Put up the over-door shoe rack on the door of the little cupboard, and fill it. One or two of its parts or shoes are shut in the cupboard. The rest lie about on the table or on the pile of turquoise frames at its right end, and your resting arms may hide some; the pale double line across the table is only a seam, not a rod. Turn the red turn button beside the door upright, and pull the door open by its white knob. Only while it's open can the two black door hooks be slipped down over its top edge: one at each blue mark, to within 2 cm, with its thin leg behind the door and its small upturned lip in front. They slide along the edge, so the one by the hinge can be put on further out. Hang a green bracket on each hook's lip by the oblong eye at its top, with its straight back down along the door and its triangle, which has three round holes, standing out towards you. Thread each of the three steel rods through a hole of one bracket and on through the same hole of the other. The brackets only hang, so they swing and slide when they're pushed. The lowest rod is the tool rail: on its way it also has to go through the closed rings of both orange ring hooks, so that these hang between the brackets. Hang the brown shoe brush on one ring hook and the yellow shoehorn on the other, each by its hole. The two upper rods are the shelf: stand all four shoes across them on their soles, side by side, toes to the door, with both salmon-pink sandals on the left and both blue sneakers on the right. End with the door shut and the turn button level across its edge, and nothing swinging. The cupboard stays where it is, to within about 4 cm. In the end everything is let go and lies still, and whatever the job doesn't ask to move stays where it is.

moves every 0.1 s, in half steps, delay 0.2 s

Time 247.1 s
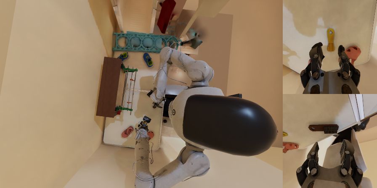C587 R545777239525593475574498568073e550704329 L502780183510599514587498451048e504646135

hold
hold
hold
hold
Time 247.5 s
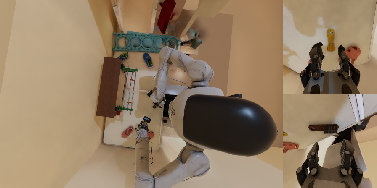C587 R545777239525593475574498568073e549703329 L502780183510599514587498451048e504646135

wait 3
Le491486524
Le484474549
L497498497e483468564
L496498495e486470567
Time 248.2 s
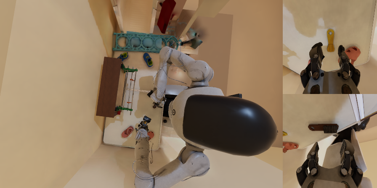C587 R545777239525593475573498568073e549703329 L502781184510598515588498452048e503645138

L496498495e488474569
L498500494
L498500494
hold
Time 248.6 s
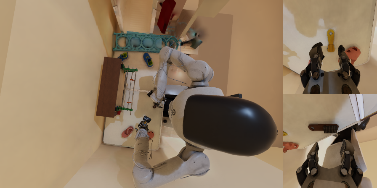C587 R545777239525593475573498568073e549703329 L502780184510598515587498451048e500640150

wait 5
R502522499 L503524503
R506540498 L506542506
R510544499 L511546507
R510534499e477490493 L509538508
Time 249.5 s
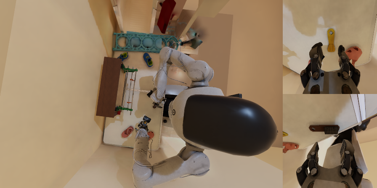C587 R545779239524593474573499568073e549703329 L502783183509599514587499451048e499642152

R506524500e467478496 L504526507
R498520507 L501522504
R497518503 L501520502
R500518500e479486494 L503520501
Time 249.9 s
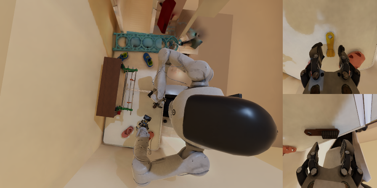C587 R547785238526593474573499568073e546702327 L503790184510599514587498451048e498648154

R502516499e473482494 L501518504
R497516505 L501516504
R497516503 L501516504
R499514503 L501514502
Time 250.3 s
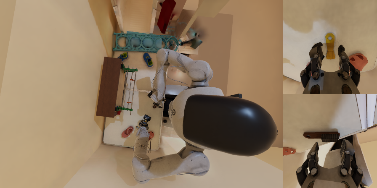C587 R547788238525593474573499568073e543701326 L503793184510599514587498451048e498652155

R503508501e484488497 L501508502
R504504501e484488497 L499504503
hold
hold
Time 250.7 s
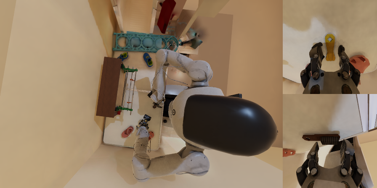C587 R547790238525593474574499568073e542700325 L503795184510599514587498451048e498654155

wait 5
R498504501 L502504499
R496510501 L499506498
R499508503 L499506498
Re484486495 L499504498
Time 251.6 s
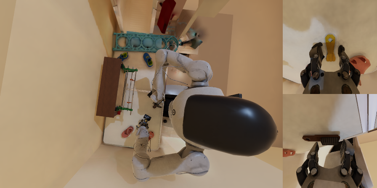C587 R546791239525593474573499568073e541699325 L503796185510599514587498451048e498654155

Re479482494 L499504498
hold
L499502498
L502502499
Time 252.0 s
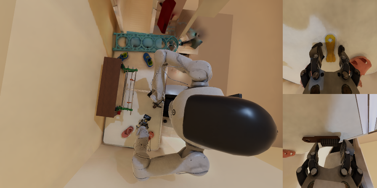C587 R546792239525593474574499568073e538698324 L503797185510598514587498451048e498655155

hold
Re491492497
Re491492497
hold
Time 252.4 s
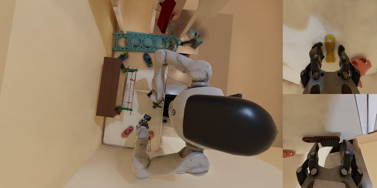C587 R546792239525593474574498568073e538697324 L503797185510598514587498451048e498655155

hold
hold
R499498498500500500460 L499502498500498500460
R499498498500500500460 L499502498500498500460
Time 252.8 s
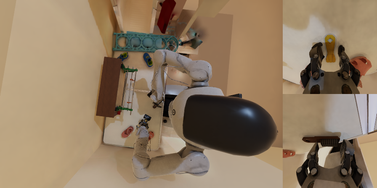C587 R546792239525593475573498568073e537696324 L503797185510598514587498451048e498655155

R500500500500500500469 L500500500500498500471
R498500501500500500475 L500500500500500500482
R498500501500500500475 L500500500500500500482
R498500501500500500475 L500500500500500500482
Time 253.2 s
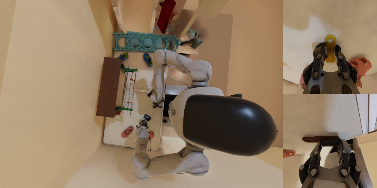C587 R546791239526593474573498568055e537696324 L503797184510599514588498452026e498655155

R498476501 L500474500
R498450501 L500450500
R496438499 L497436499
R496438501 L499436496
R496462501 L499460498
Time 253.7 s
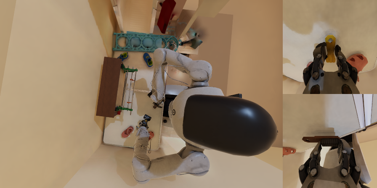C587 R547785239526593475574498568055e536694325 L503791185510599514587499451026e498650154

R496488499 L499486498
L501498497
L501498497
hold
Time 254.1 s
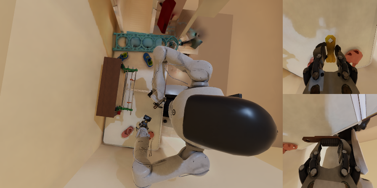C587 R546779239526593474573498568055e537691328 L503785185509599514587499451026e499644153

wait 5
R483494520497508509490 L502484525502488493490
R466488540493516519490 L504468551505476488490
R470488539493514517490 L499468555508480491490
R472486536493514517490 L500468552508480491490
R465484542491516519490 L502462558505474488490
R472488538495514516490 L500468552506480492490
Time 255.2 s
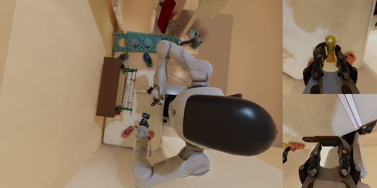C587 R540777245512594469579510561055e543688336 L504780192515597519593493465026e499641152

R472488538495514516490 L499468555506480492490
R465484541491516519490 L502464558505474488490
R470488539493514517490 L498466553506482492490
R472490538493514517490 L499468551505482490490
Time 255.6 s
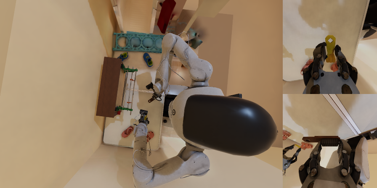C587 R533775253495593464582524551055e552683344 L505773202519595524597485482026e500639151

R465488542491516519490 L500464559507474487490
R474492538495514516490 L493468550506480492490
R476494537495514516490 L492468549506480492490
R469494541491516519490 L493464557507474487490
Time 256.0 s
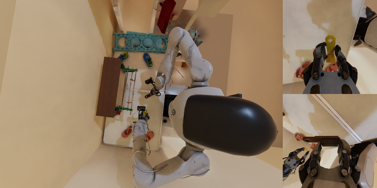C587 R526772261478589460583539540055e563678350 L506766213522592531597477497026e500638152

R477496539494514514490 L490468549506480492490
R475500541494514514490 L488468550504480492490
R466498544491516519490 L491464557505474488490
R473502542496512514490 L490470549506480492490
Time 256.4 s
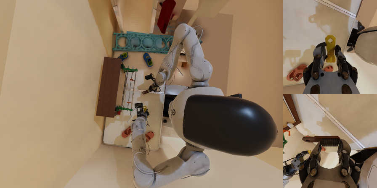C587 R520771269462583459581551530055e571675353 L506760222524589538594469512026e500637152

R475502541495514516490 L490470549506478494490
R462498546493518523490e528502504 L491466557506472492490
R479506540496512514490 L495474545506482494490
R475504539494514514490 L496478541507480496490
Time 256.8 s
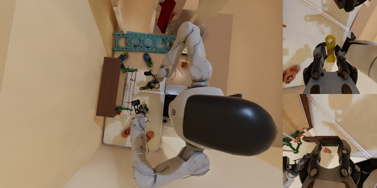C587 R512770277446574460575564518055e576674355 L504754232523586545588462528026e500637152

R461500548490518522490 L490476549508468498490
R474504538496512514490 L495482537506480500490
R470506532497508511490 L496490527506480506490
R451500537495512516490 L488494529508470512490
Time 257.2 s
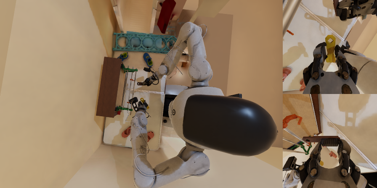C587 R506770285433564463567574506055e578675355 L502749241516583553581458541026e500638152

R465502528497508511490 L500494521506482506490
R490502507 L500502513506484511490
L485506513507476521490
L495514510507476523490
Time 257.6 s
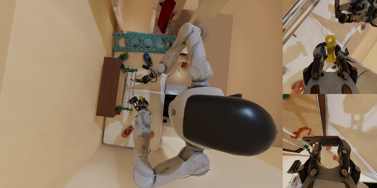C587 R499770291426558466561579501055e577676354 L499747246500581558576462552026e500640152

L495518506506476525490
L496522499506476525490
L495522497508478525490
L491526490507480527490
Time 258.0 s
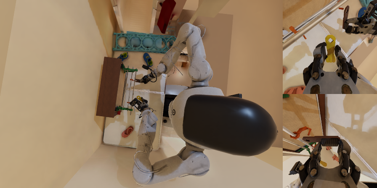C587 R499770291426558466561579501055e577676354 L494749247473576559571474565026e499647152

L489530487507480527490
L488536481507482527490
L482538476505482530490e511578513
L480540471505482528490e514570517
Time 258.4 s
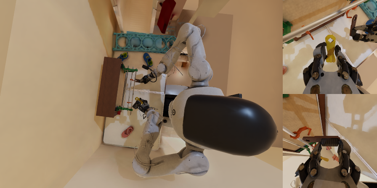C587 R499770291426558465561579501055e577676354 L490753244448563557565485575026e499662153

L483536474503488524490
L486532477502490520490
L494518487501494510490
L494514494500496506490e499504523
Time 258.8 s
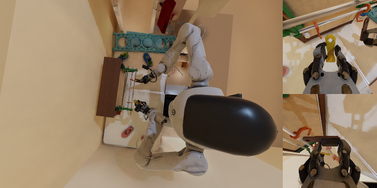C587 R499770291426558465561579501055e577676354 L484759239431549553558494581026e501675155

L486508494501496508490e496498528
L484508497499498511490
L486508494501496508490
L490510495500496506490
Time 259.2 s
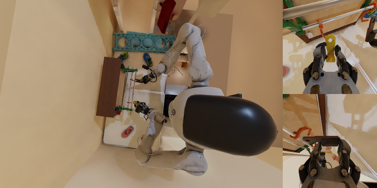C587 R499770291426558465561579501055e577676354 L482761237426544551555497583026e502678157

L490508495502498506490e501504516
L489506497502498506490e500502519
L491504499
L494502500
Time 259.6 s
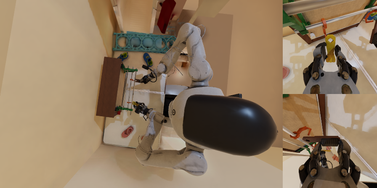C587 R499770291426558465561579501055e577676354 L480762236423540549553499585026e502680158

hold
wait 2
R492502501 L493506504505500509490
R482504502 L485510505507500517490
R478508505 L484518503507500515490
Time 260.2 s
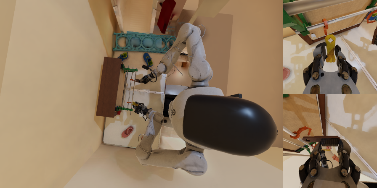C587 R499770291426557465561579501055e577676354 L478762236422538549553500585026e503680159

R480510504 L484518503509500514490
R482514504 L484518503509500514490
R482514502 L484520501509500514490
R480514504500502506490 L484518503509500514490
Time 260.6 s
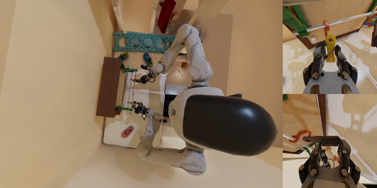C587 R496772291426558465561579501055e575678353 L474765237418526551553500585026e505687161

R480514502499502511490 L484520503507498515490e530548497
R484520503502500518490 L482518504510498518490e541558496
R484520503502500525490 L478522496512496519490
R497520503500500515490 L487516498508498512490
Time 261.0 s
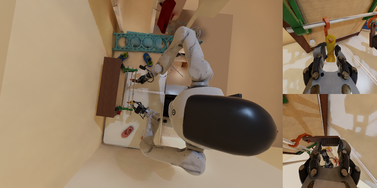C587 R491774292422552465555584500055e571681352 L471767238416513553554500584026e510694163

R496520501502500512490 L498506501
R490514501501502516490 Le512514484
R492516501501502516490 Le514514479
R499512503502500508490 L498504494
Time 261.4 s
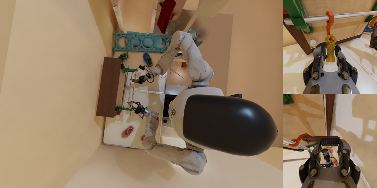C587 R488776292415540465542591500055e568687349 L469769239416504553554500584025e515700164

R497512503502500508490
R490510503500500513490e506530486
R490514503500500515490e509536482 Le510510486
R495514504500502513490 Le514512483
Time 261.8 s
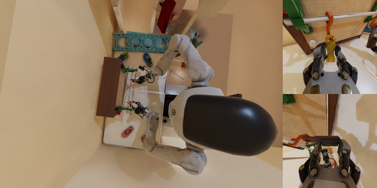C587 R486778292412532465534594501055e566691346 L469769238415504553553500585025e516702161

R499510503502502506490 L498502492
R501506502 L499500496
hold
hold
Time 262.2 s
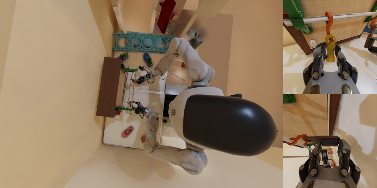C587 R485780292410525466527596501055e567696344 L469769238415504553553500585025e517703159

hold
R501502502500500500522 L500502500500500500522
R500500500500500500522 L500502500500500500522
R500500500500500500518 L500500500500500500517
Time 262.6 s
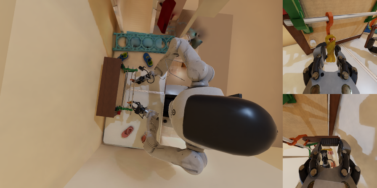C587 R485780292410526466527596501056e567696344 L469769238415504553553500585027e517703159

hold
hold
hold
hold
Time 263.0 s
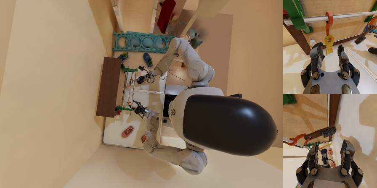C587 R485780292410526466527596502075e567696344 L469769238415504553553500585045e517703159

hold
hold
hold
hold
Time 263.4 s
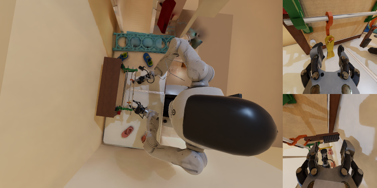C587 R485780292410526466527596502076e567696344 L469769238415504553553500585045e517703159

hold
hold
hold
hold
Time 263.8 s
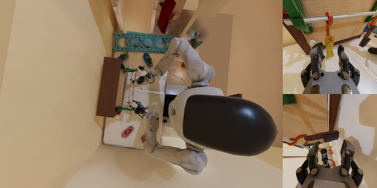C587 R485780292410526466527596502076e567696344 L469769238415504553553500585045e517703159

hold
hold
hold
hold
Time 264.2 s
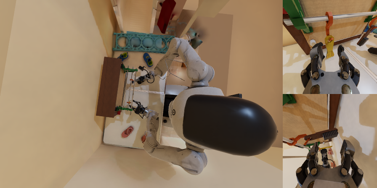C587 R485780292410526466527596502076e567696344 L469769238415504553553500585045e517703159

hold
hold
hold
R526490511 L525498486498500501500
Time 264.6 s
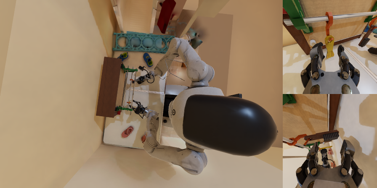C587 R485780292410526466527596502076e567696344 L469769238415504553553500585045e517703159

R552478524501500497500 L550496472496502499500
R543488522 L541502477
R507492536513494489482 L528514489486506490508e499492469
R483490554526488483482e528450529 L525522494474510485508e483476472
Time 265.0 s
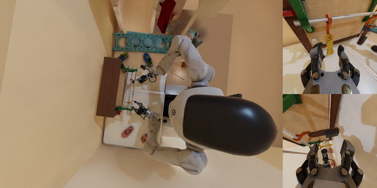C587 R490777295410526466527596502076e571692347 L474768235416505553553502585045e517703156

R478482551518494492488e524464522 L514512491484506488505
R475482548517494493492 L510510499482508489508
R476492552524488484493 L513520500474510485507
R471484549518494492500 L509510501482508491505
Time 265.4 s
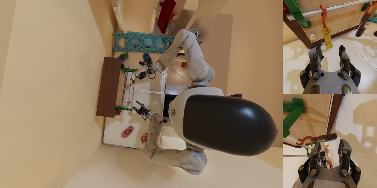C587 R489776303415540465536592517057e575685351 L478772234420519556558508581054e515699152

R471482547517492493495 L509512501482508491507
R475492554524488484500 L515522502474510485507
R470484551518494492500 L509510503482508491500
R470482549518494492500 L508508499482508491505e472458530
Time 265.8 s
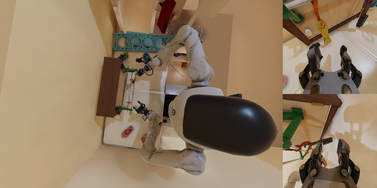C587 R486776312423554466544584533049e576679353 L480776234425536556564514576063e510692153

R475492560526490483500 L512520490474510485500e466444540
R473484553518494492500 L508508498481510491500
R472484551519492494494 L503506484481508491505
R476492562527488485494 L509514470473506488505
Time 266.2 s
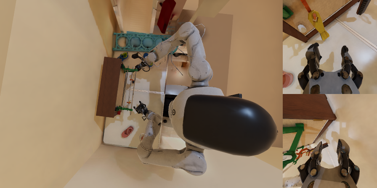C587 R481774322431566470549573548048e576675354 L483779233432550554569519569069e504684159

R472484551518494492500 L504506478481504491500
R470484545517494493500 L501502464481504493506e484452524
R476494556524490484500 L501506437472502490505e483440526
R472486551520494490500 L498502448477504495500
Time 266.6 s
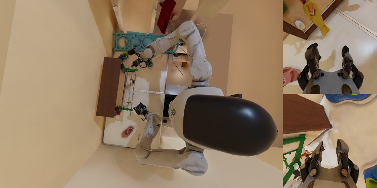C587 R477772332438575476551561561043e574674354 L484781228438563547573524564074e501675162

R473484542515494493500 L494496449484500497506
R478492545518492490500 L496498434482498497506
R475490552522492489500 L492496423480496498500e494458506
R482492531513496494500 L494498449487496498500e495470516
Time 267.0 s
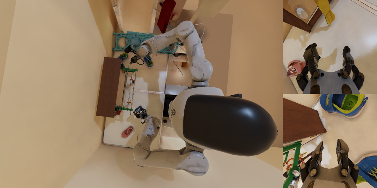C587 R473771341447583484552547572043e571673354 L484781217442572538575530559081e498666164

R483492533513496494500e488508495 L494494454492498501500
R484496543517492488500e479508492 L493492439490496501500
R478492549519494488500 L492492421487494500500e498472494
R485492532513496494500 L494494449492496501500e499478511
